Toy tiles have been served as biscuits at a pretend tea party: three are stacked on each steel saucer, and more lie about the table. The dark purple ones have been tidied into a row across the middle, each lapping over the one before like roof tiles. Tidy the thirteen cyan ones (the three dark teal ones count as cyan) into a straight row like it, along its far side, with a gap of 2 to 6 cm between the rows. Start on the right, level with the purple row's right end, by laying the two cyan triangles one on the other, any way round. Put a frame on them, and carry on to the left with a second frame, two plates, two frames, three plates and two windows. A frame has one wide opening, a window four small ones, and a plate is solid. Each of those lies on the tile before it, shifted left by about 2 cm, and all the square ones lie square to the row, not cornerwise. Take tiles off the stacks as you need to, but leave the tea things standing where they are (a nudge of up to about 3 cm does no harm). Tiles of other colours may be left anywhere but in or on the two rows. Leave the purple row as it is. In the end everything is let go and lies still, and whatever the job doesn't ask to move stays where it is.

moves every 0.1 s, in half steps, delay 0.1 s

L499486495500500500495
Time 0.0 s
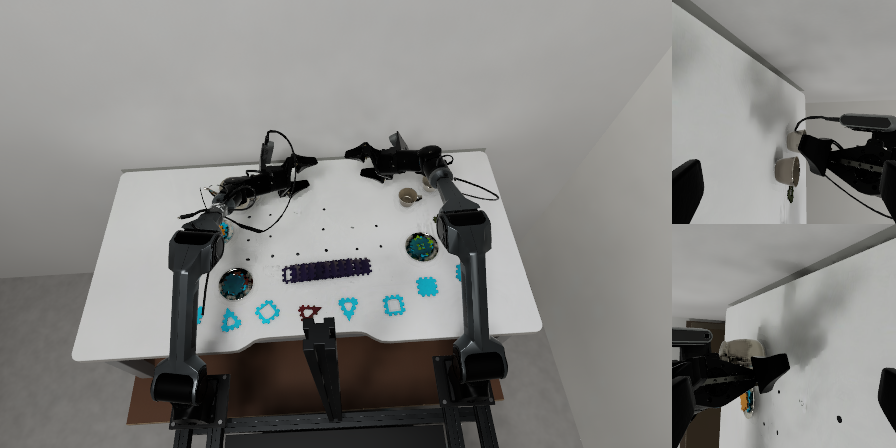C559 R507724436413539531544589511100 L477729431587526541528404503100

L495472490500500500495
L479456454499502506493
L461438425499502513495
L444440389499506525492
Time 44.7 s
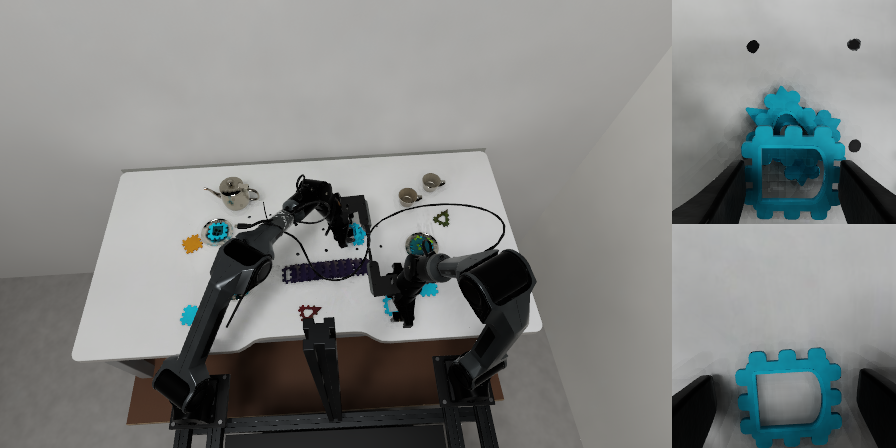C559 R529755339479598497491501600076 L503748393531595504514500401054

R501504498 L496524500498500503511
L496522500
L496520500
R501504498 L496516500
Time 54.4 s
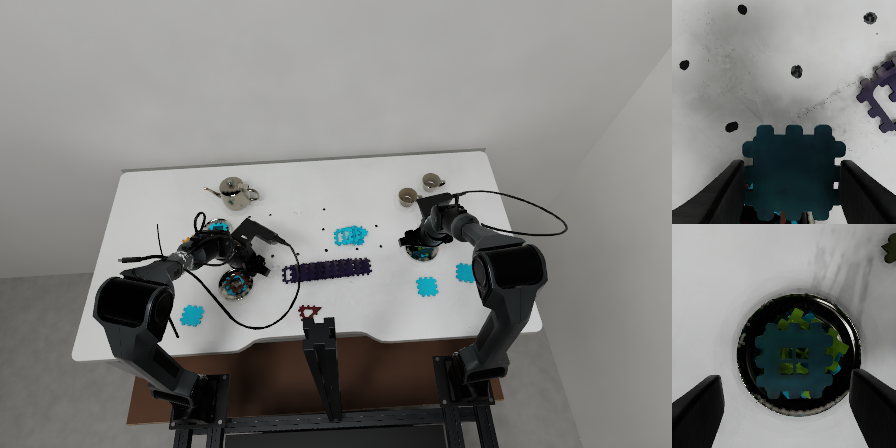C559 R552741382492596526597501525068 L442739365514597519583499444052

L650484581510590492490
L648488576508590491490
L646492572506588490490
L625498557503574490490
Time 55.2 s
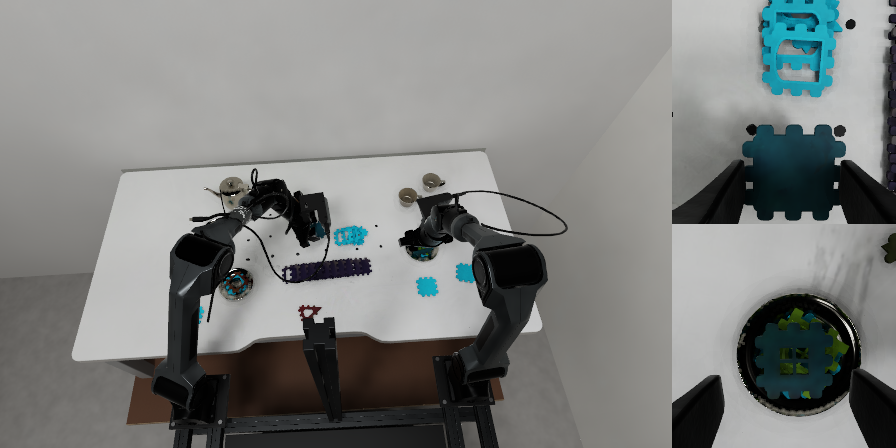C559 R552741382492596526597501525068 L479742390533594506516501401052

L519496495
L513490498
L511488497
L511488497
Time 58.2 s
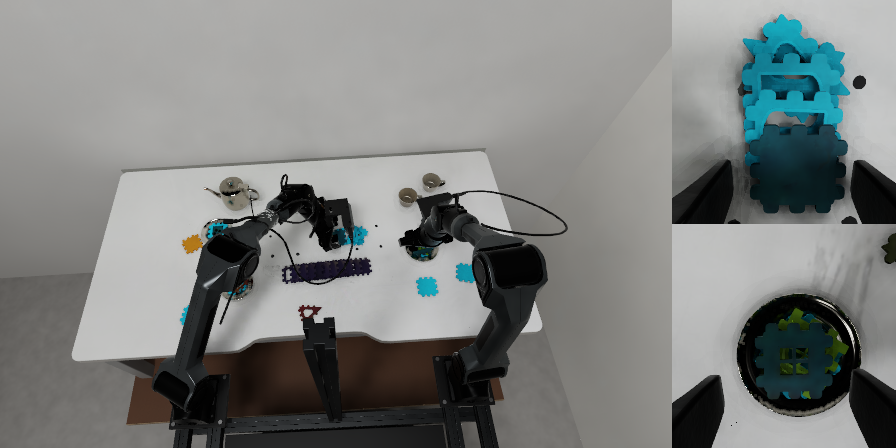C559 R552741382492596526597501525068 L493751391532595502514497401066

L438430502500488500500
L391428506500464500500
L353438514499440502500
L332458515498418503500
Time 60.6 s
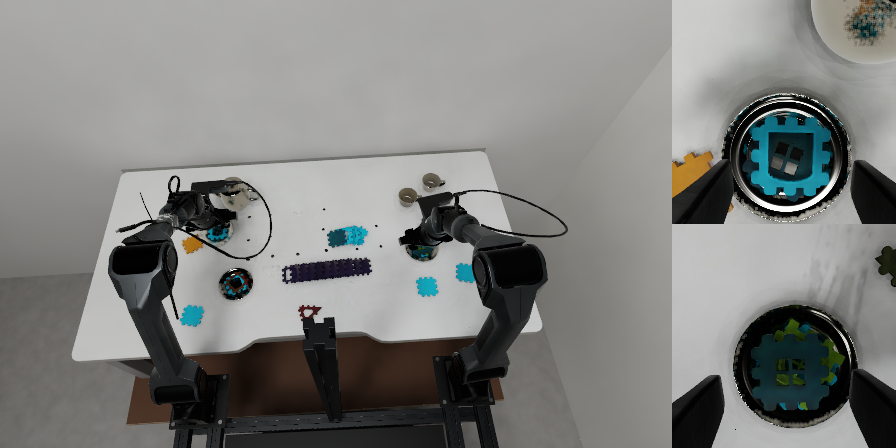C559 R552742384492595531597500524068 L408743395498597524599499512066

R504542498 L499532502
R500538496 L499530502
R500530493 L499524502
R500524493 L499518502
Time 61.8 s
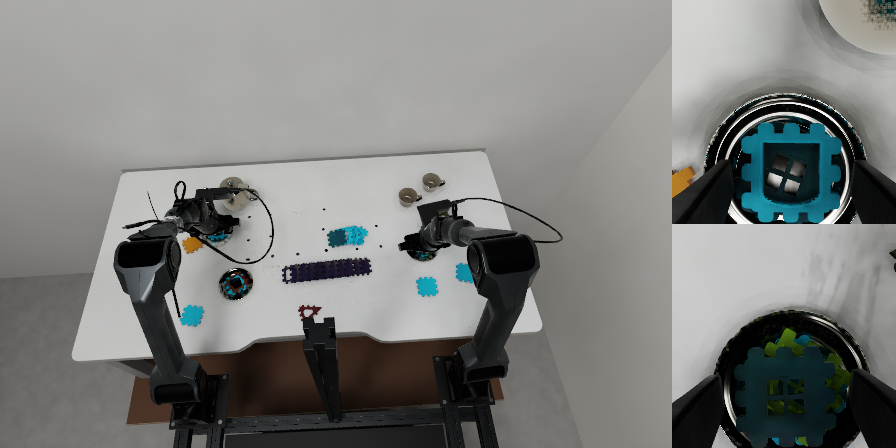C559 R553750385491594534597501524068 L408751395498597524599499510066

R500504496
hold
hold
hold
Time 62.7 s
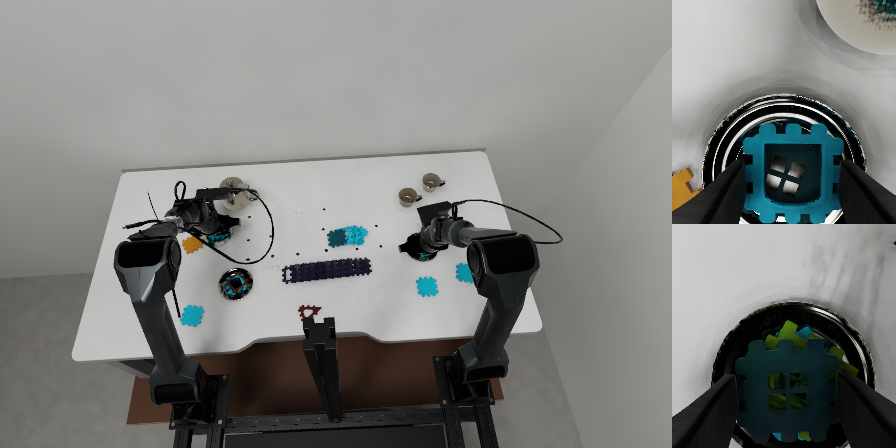C559 R553751384491594533597501524052 L409751395499597524599499510051

R500500500500500500493 L500500500500500500493
R500500500500500500493 L500500500500500500493
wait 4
R500486500 L500486500
R500472500 L500470500
R499460497 L499458497
R500450500 L500446500
R499460506 L499454502
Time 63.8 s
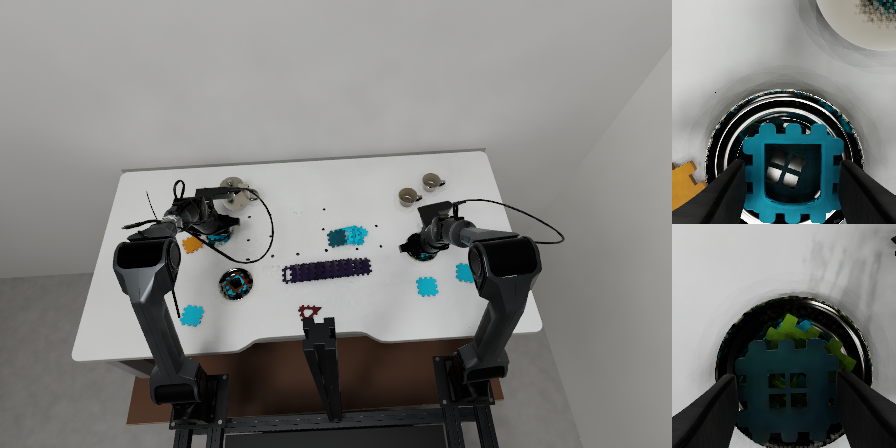C559 R553749383491594532597501524052 L409749395499597523599499510051

R498472508 L501468503
R499480506 L499480502
R499482506 L501484503
R499482506 L501484503
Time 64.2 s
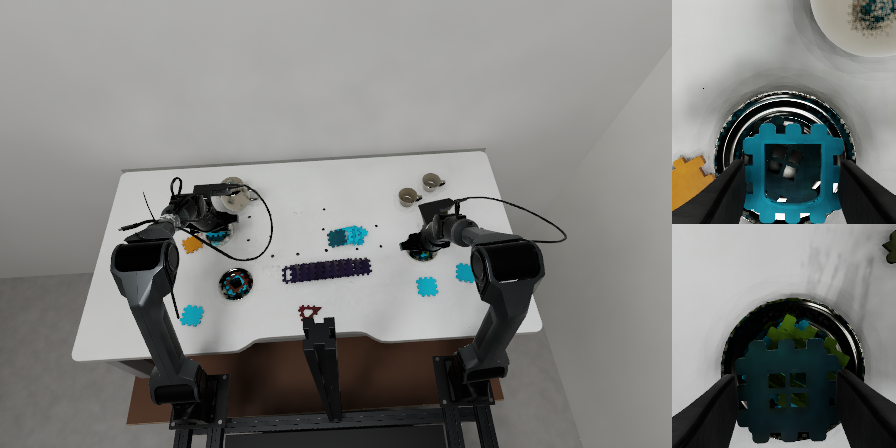C559 R553747383491594532597501524052 L409746395499597523599499510051

R498484508 L501484503
R499486506 L501486503
R498492503 L501490503
R499496502 L499496502
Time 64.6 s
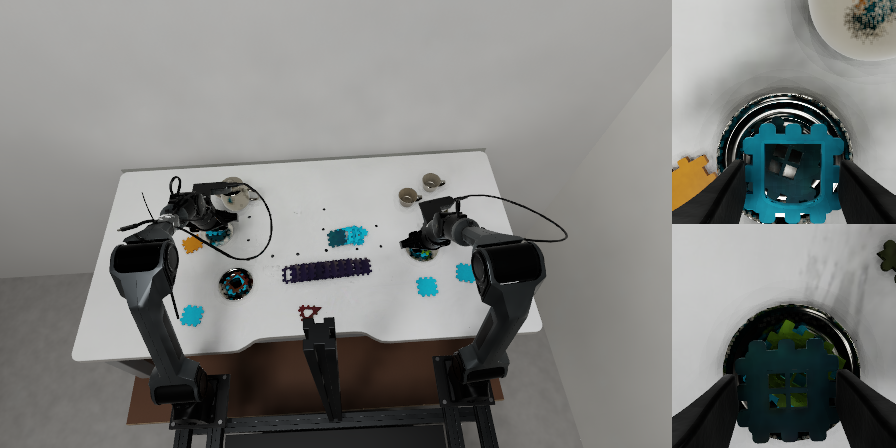C559 R553745384491594533597501524052 L409744395498597524599499510051

hold
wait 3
R509494501500498500490
R517486503500496500490
R551486512498488499490
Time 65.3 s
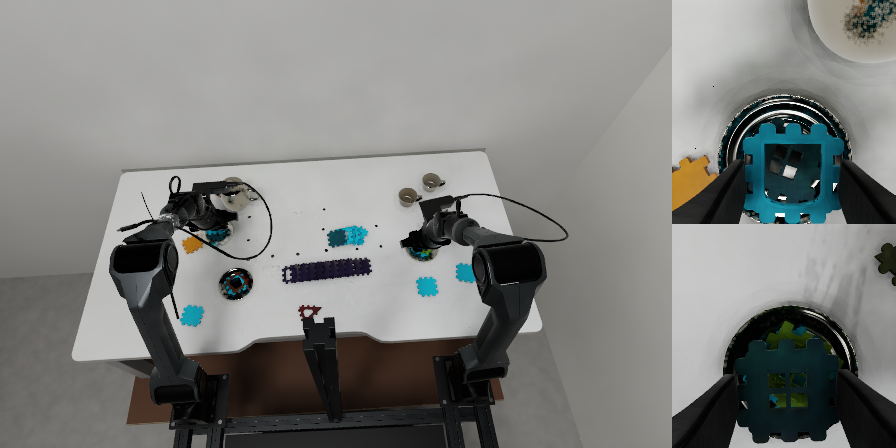C559 R554744384491594533597501524052 L409744395498597524599499510051

R580488518499482497490
R614506524499470497490
R632524526499462497490
R619546523498464496490
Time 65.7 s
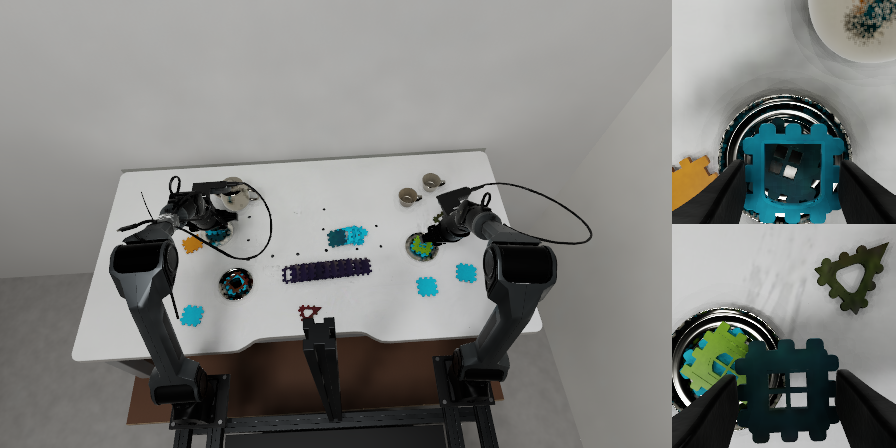C559 R568742388488594533594499535052 L409744395498597524599499510051

R599560518497470498490
R562560510497482501490
R533556504496490502490
R514542499
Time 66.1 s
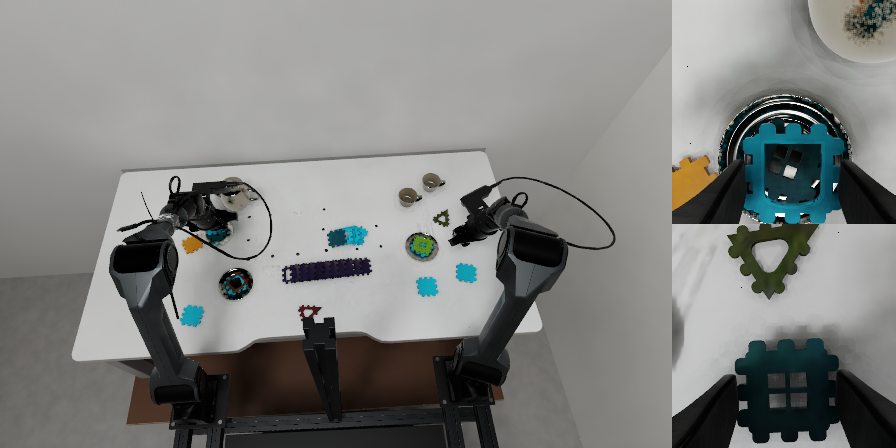C559 R583749391485594531588498548052 L409744395498597524599499510051

R505530499
R503520499
R504514500
R504512500500502500517
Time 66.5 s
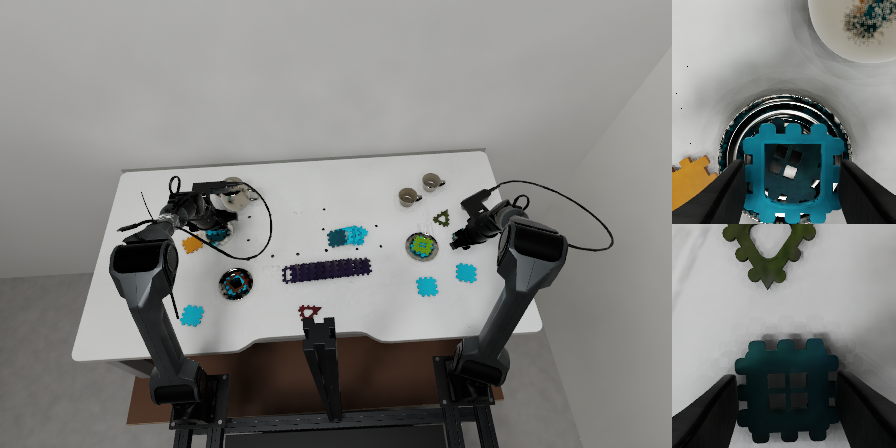C559 R583753391483594529586500550052 L409744395498597524599499510051

R504510500500502500517
R504510500500504500511
R505512499
R505510499
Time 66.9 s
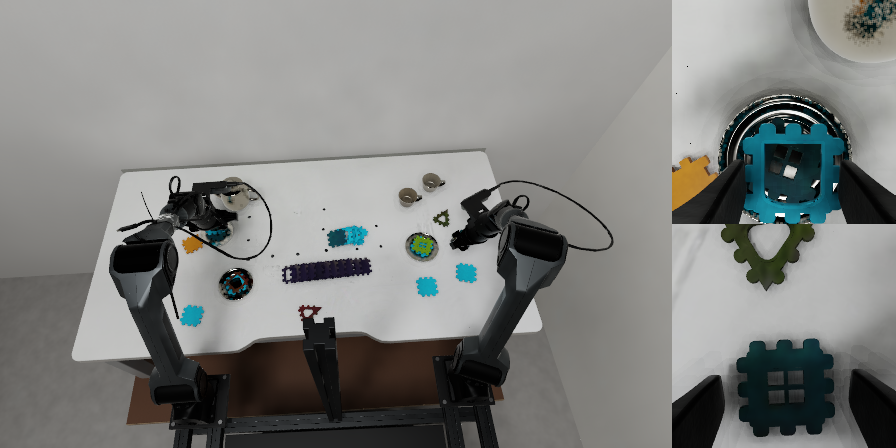C559 R584753391483594530587500550068 L409744395498597524599499510051

R502508497
R499504497
R499488497
R499472497
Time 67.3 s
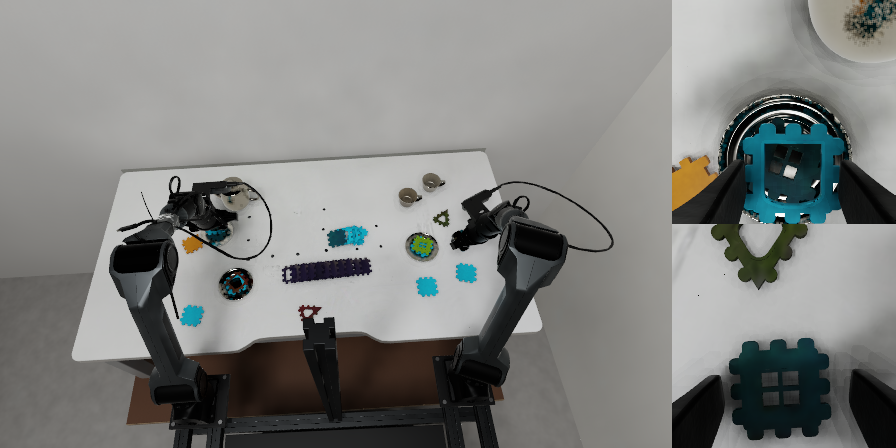C559 R584754391484594530587500549068 L409744395498597524599499510051

R476450469496506500500
R453430446494512499500
R419440406488528497506
R394462377479542496506
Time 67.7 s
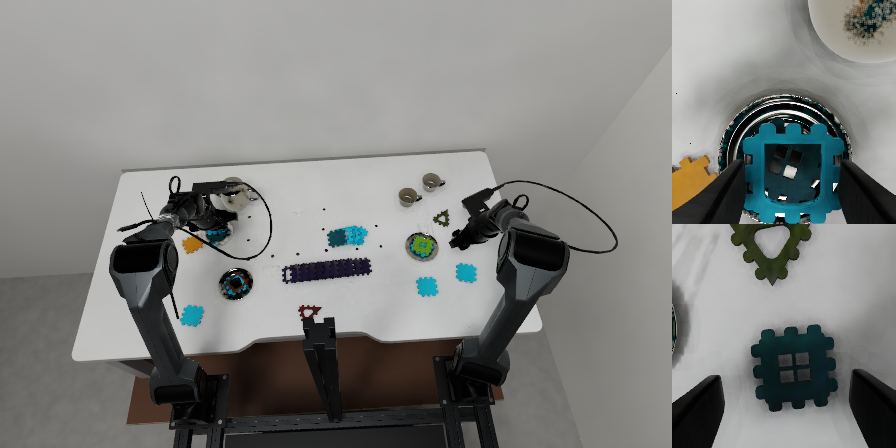C559 R581746387487595530590499543069 L409744395498597524599499510051

R386488361473552498500
R387500362473558498500
R407522383479552496500
R422540401483542497500
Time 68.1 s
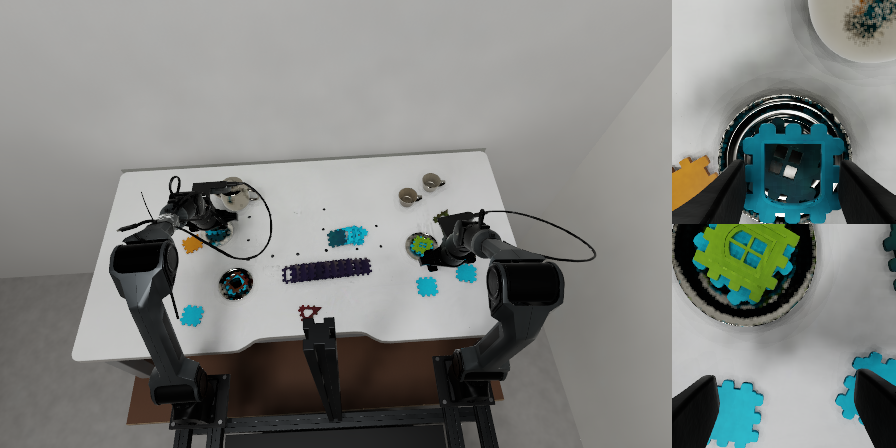C559 R562745365495598517598502518073 L409744395498597524599499510051

R457546439491526499500
R481542474498512499500
R496536495
R498530499
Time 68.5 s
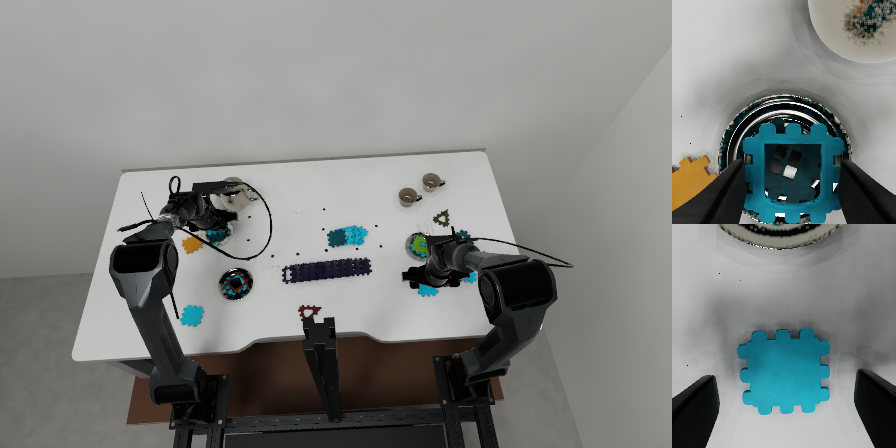C559 R555751355498599512600501503073 L409744395498597524599499510051

R499524497
R498520496
R499512495
R499508495
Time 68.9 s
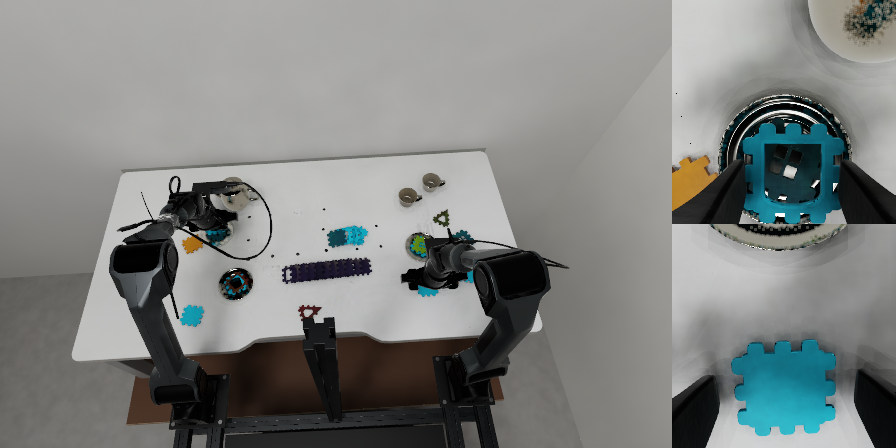C559 R555755356499599512600501503073 L409744395498597524599499510051

R500504493
R500504493
R500504493
R500504493
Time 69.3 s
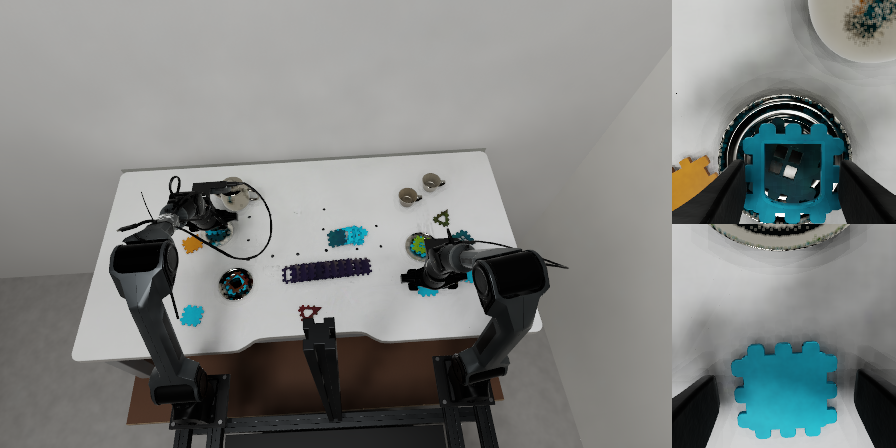C559 R555755356499599512600501503073 L409744395498597524599499510051

R500502496
R500502496
R500502496
R500502496500500500471
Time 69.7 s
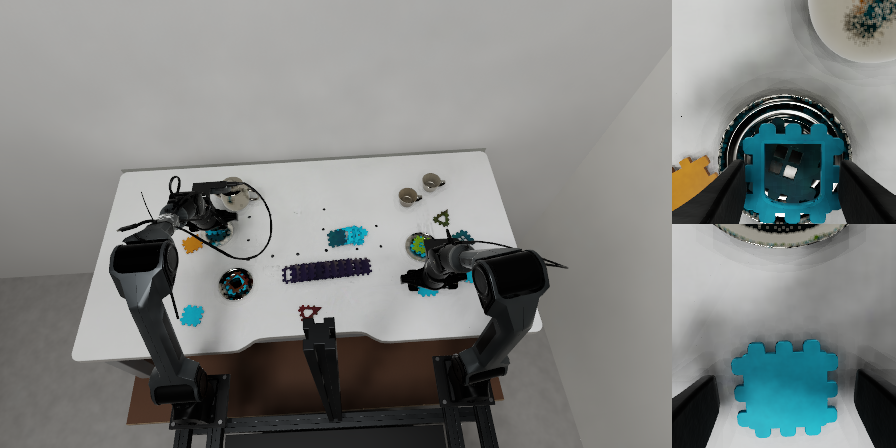C559 R555755355499599512600501503073 L409744395498597524599499510051

R500502496500500500471
R500502496498500499484
R502502497498500499494
R502502497498500499494
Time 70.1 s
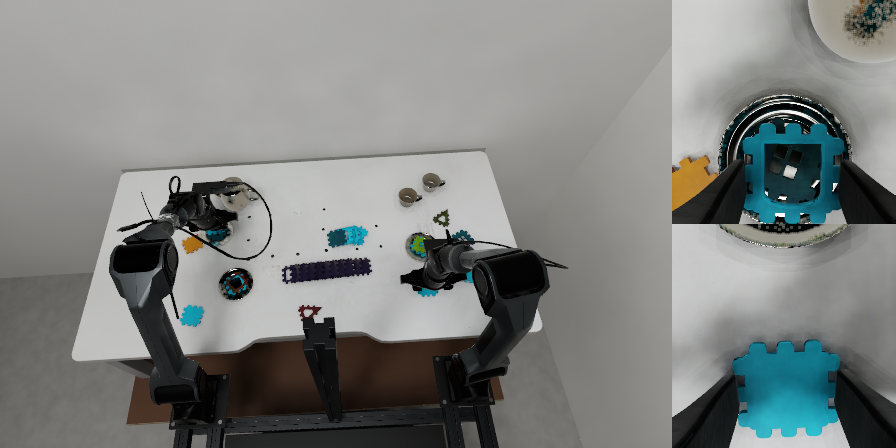C559 R555755355499599513600501504052 L409744395498597524599499510051

R502502497497500501494
R502490497497500501504
R500476496
R491454504500488500500
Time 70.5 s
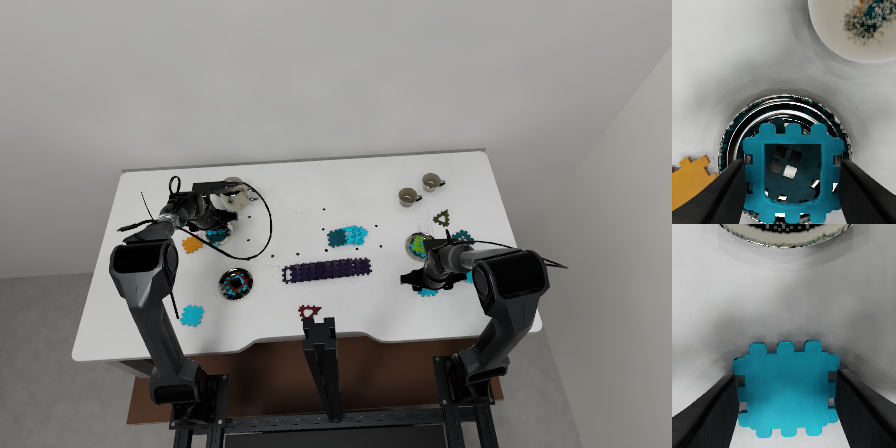C559 R555755355499599513600501504052 L409744395498597524599499510051

R481434516503476499500
R449434546509448501500
R421442565511428502500
R401454578511412505500
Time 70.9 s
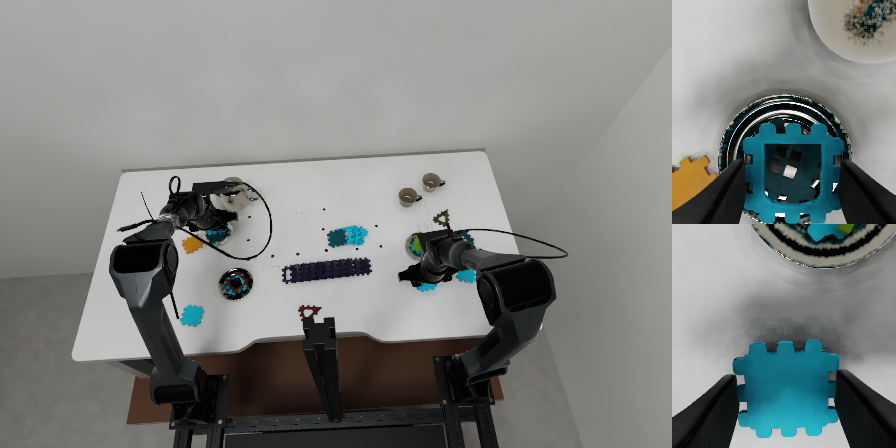C559 R551747358497599513598500522052 L409744395498597524599499510051

R394464583510406503500
R392474582507404504500
R390476581507402504500
R389478580506402506500
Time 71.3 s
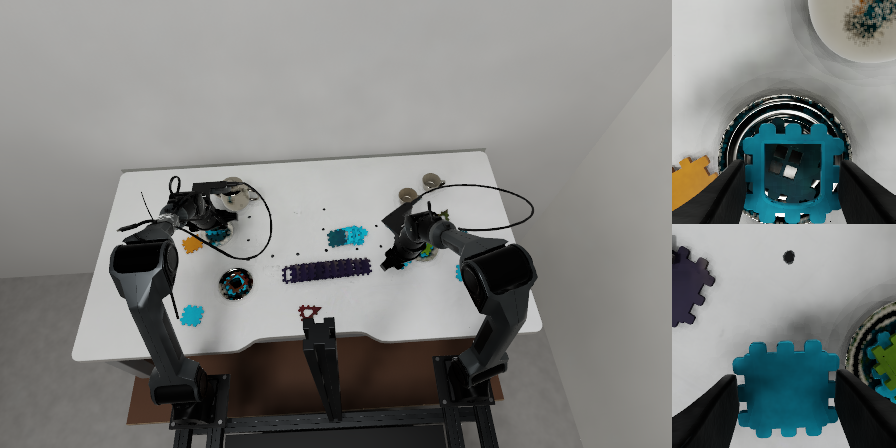C559 R533743372487598514574500568052 L409744395498597524599499510051

R388480577505402508500
R388484573504404509500
R391486567504406509500
R406490555502418508500
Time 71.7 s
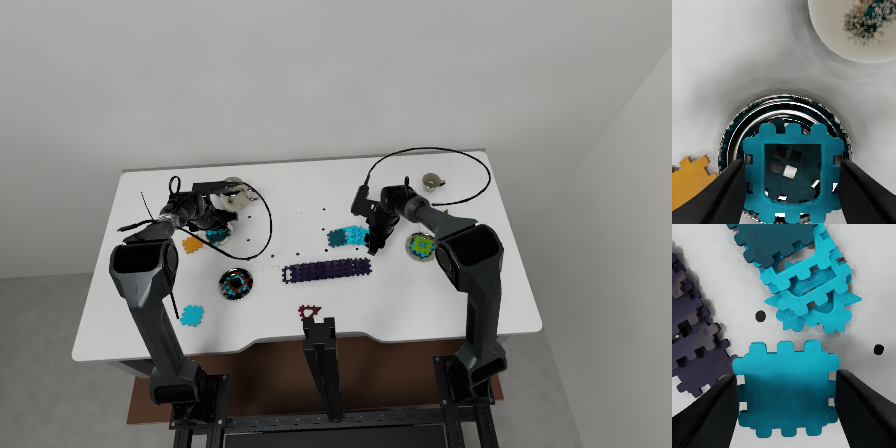C559 R515742385478597507528500596052 L409744395498597524599499510051

R420494543500430507500
R443502521499456506500
R459508506498476503500
R476504497498490503500
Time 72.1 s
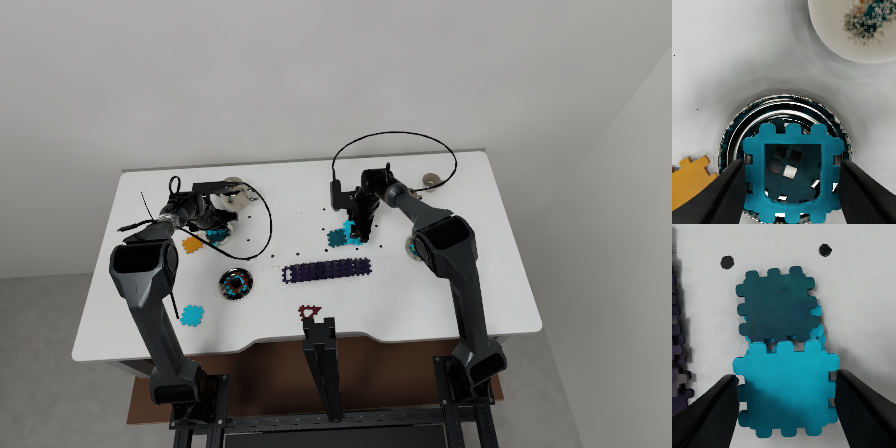C559 R503744391474597498494500600052 L409744395498597524599499510051

R485494498500494504500
R490488501
R492486502
R492486502
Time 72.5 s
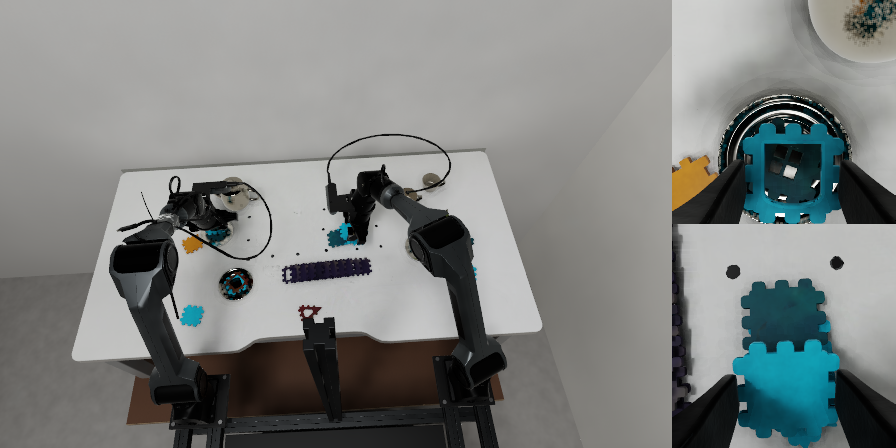C559 R501746391474596497491501600052 L409744395498597524599499510051

R493486503
R495486501
R497490501
R499492502
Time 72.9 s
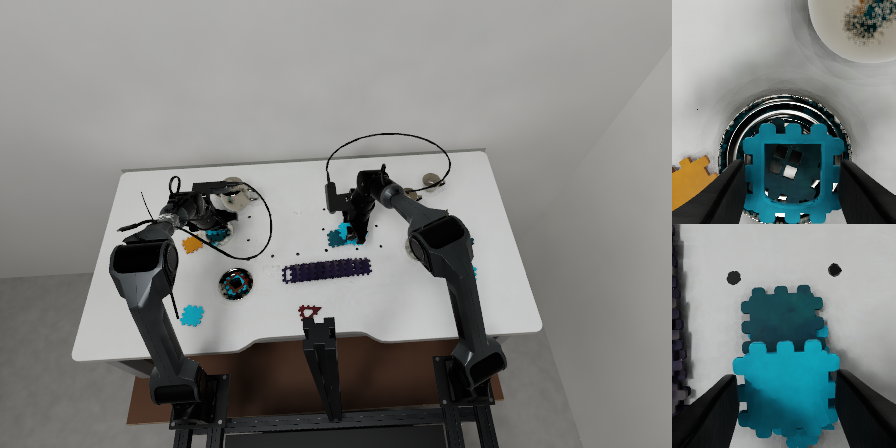C559 R501745391473596497490501599052 L409744395498597524599499510051

R499494502
R501494503
hold
hold
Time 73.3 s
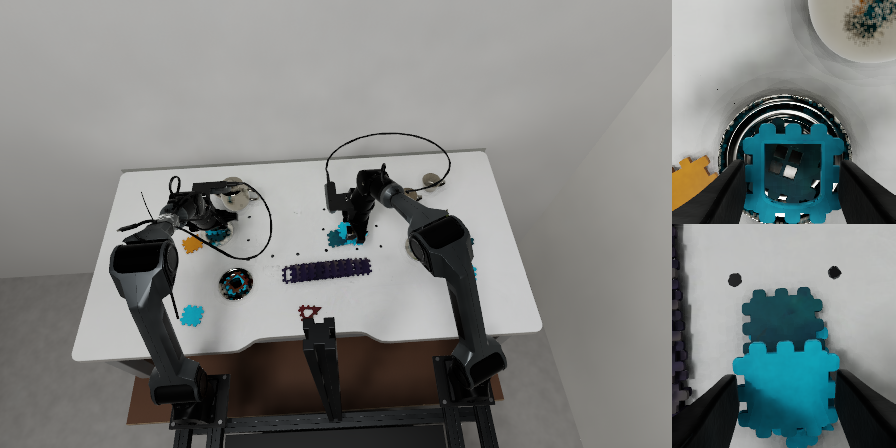C559 R500744391472596497490501599052 L409744395498597524599499510051

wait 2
R484500500501500491500
R465502500502500485500
R447510496503502476500
R436526487500500469500
R447534487499502471500
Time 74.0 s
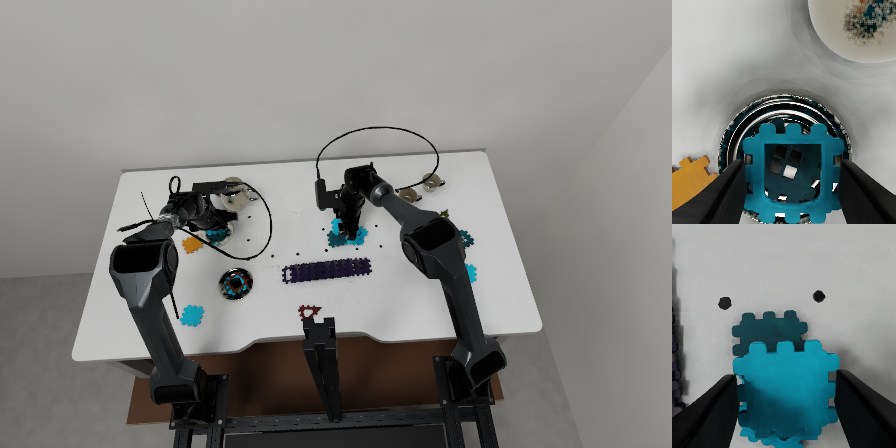C559 R494742392479598500489498599052 L409744395498597524599499510051

R462536489498502476500
R484538492498502485500
R499540497498502492500
R505538499499502495500
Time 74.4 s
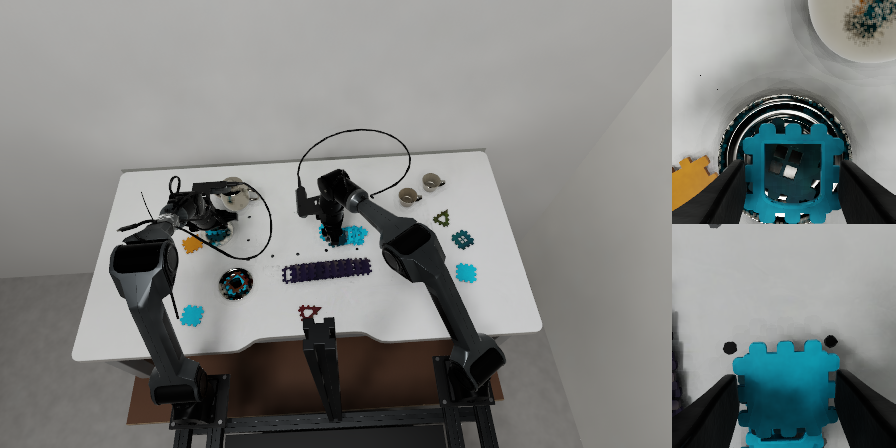C559 R487746390489599499488499599052 L409744395498597524599499510051

R504534500
R504534500
R504534500
R505530499500502496517
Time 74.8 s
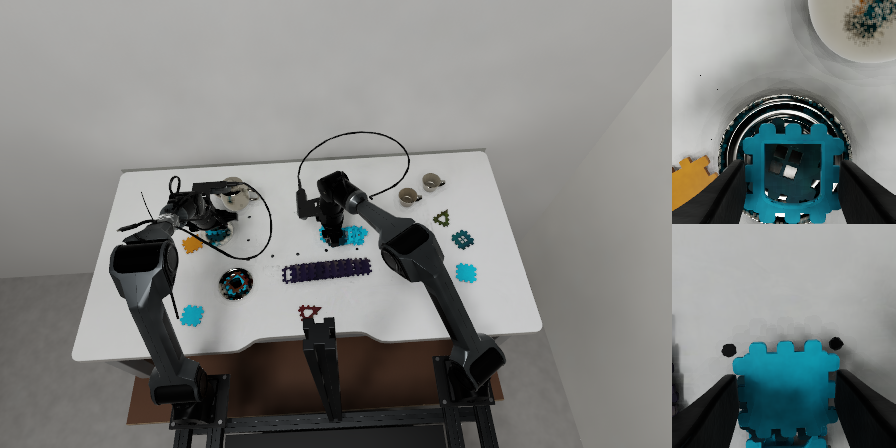C559 R487748390489599499489500599052 L409744395498597524599499510051

R505526499500502496517
R505524499499502497510
R503520499
R503520499
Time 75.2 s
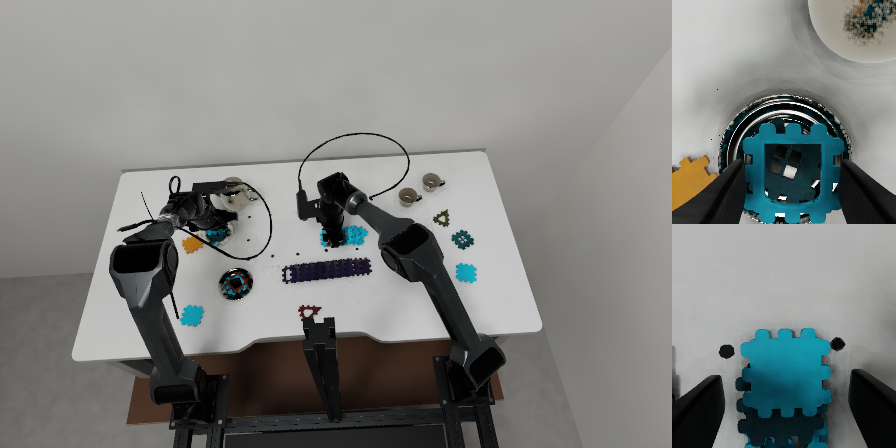C559 R487749390490599499489500599067 L409744395498597524599499510051

R503518499
R504512498 L505492499500506500490
R501506498 L513482498502514501490
R500490500 L539474493504532500490
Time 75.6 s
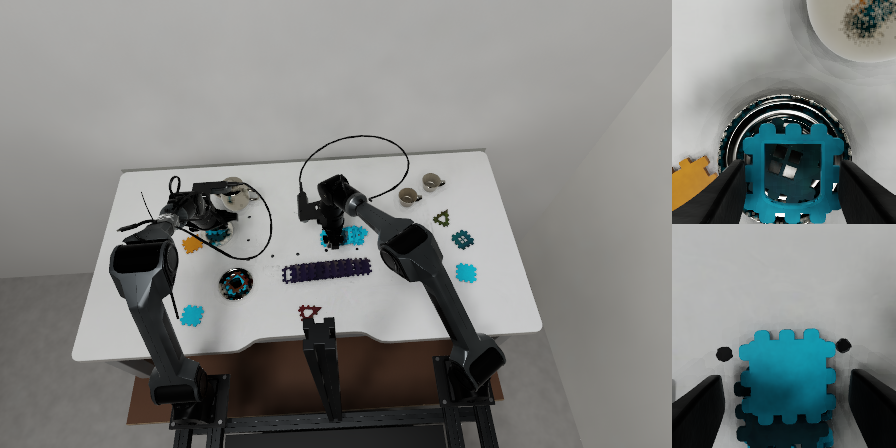C559 R488751390491600498489501599067 L409744395499597524600499509051

R500474500 L565468490504546500490
R521450496499500502500 L604472483506568501490
R541428494500502507500 L632482475507586500490
R586424489499510518500 L652490468505596499490
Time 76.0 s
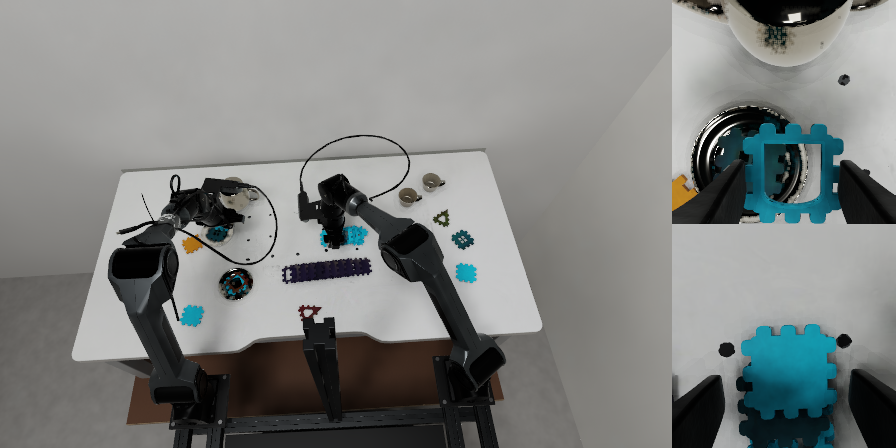C559 R489749390491600498490501600067 L418739395506596528598499481051

R622434487499516529500 L658494467507600497490
R642454490502522536500 L658498467507602497490
R648468491505526538500 L658500467506604494490
R648476491506528529500 L656504470506602494490
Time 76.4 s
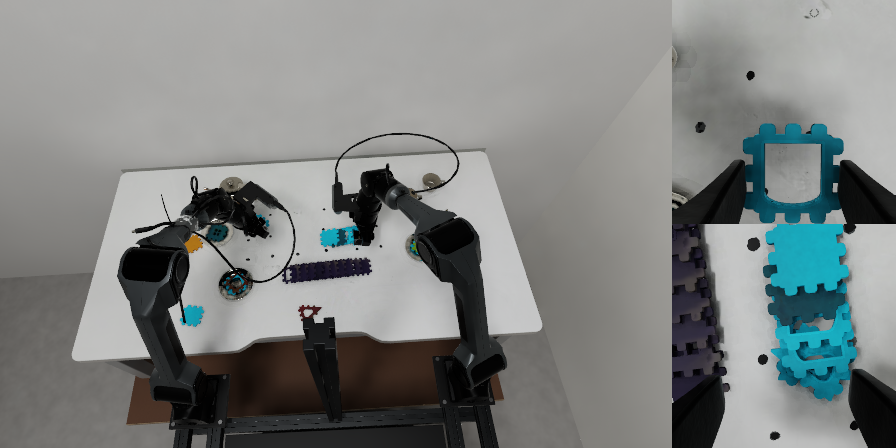C559 R510740386478597497501503600067 L442737392523594524573500432051

R647480489506530520500 L652512468502598492490
R647488489505528508500 L630518471500584493490
R648494487505526499500 L609522475499572495490
R631504488504520493500 L573528479498546496490
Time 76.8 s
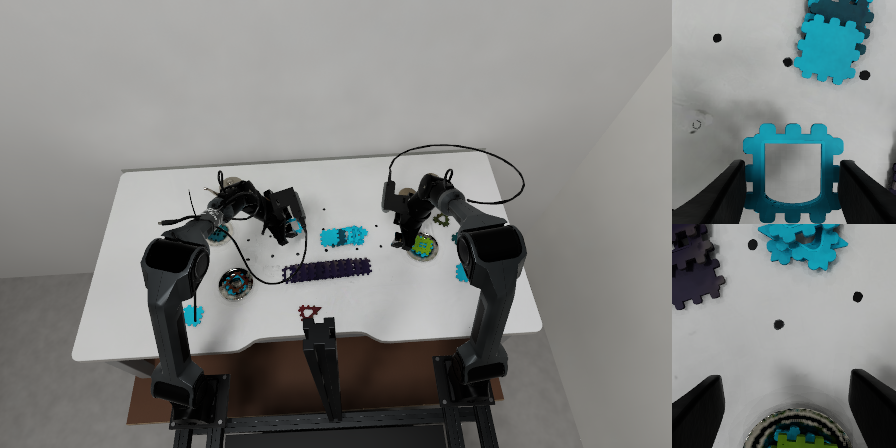C559 R536739384469595503519503598067 L465737390536592513529502404051

R614512489503516490500 L550534483497526498490
R569520495502506492500 L526526488496510500490
R533524499 L515518490496504500490
R511514502 L509510494
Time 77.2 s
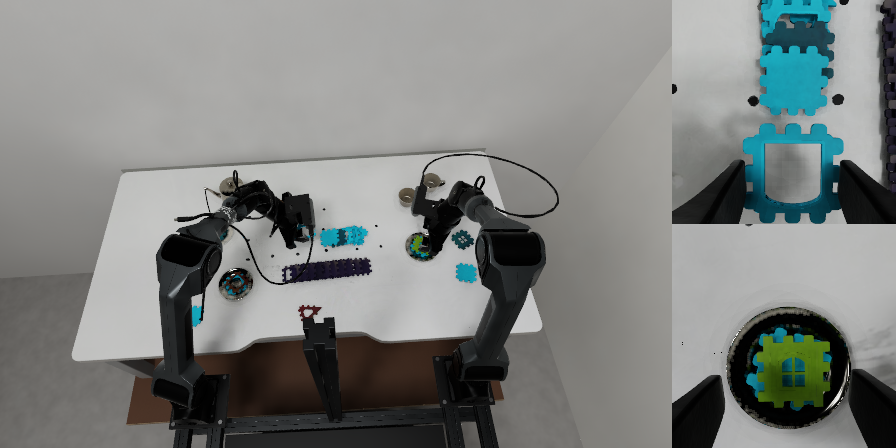C559 R553742382473596506528502596067 L472741389539592507515501401051

R502508501 L509508494
R498504499 L507508492
L507510492
L507508492
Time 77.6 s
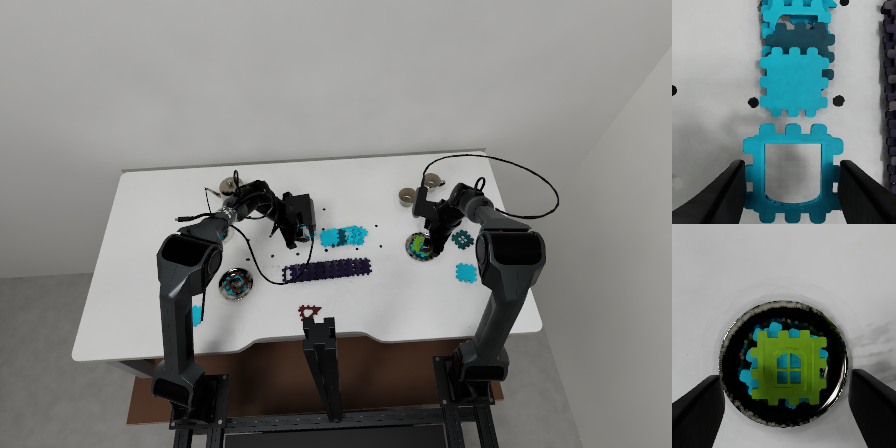C559 R553743383474596507527500596067 L472741389539592507515501401051

L504506493
L502502497
hold
hold
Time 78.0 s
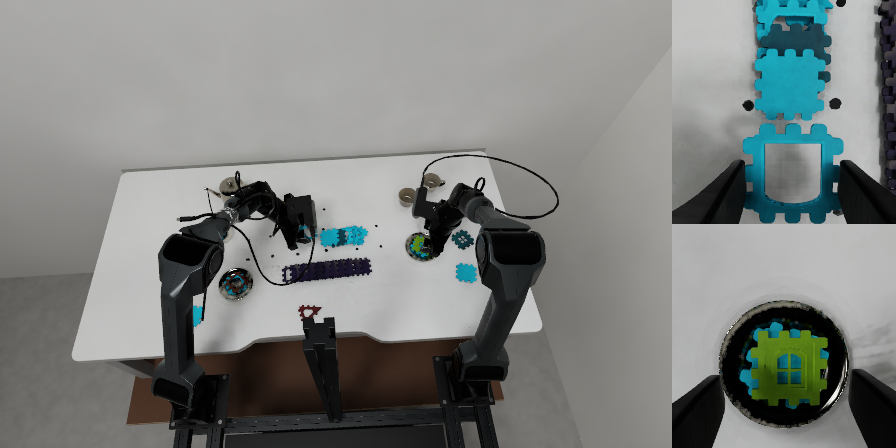C559 R553743383474596507526500596067 L473742389539592506514500401051

hold
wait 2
R502508501500502500500 L523508505
R501516503 L545516511502500497490
R501526505500504500500 L556528513
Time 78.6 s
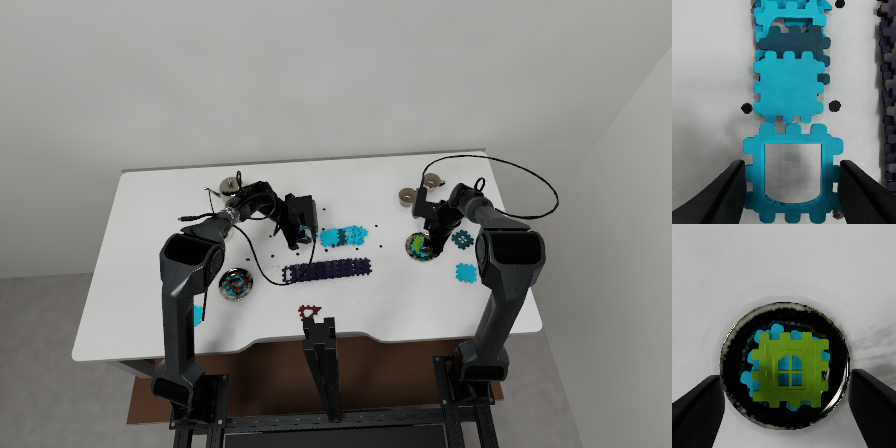C559 R553744383473596507527501596067 L475742389539592505513500401051

R501532505 L553536513503498495490
R501530505 L534534514503496495490
R501528503 L515528514504496498490
R501522503 L503520514
